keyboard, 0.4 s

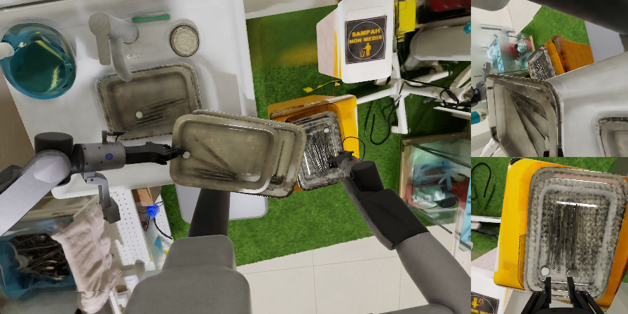R 338 888 -303, 3 100 -8, -92 0 -38, 21. L -145 638 -207, 73 67 -14, -66 74 10, 10. Camera 747, -1 94 -33, 100 1 0

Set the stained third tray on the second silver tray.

R> x1 L> a11 r16 w2 l5 x10
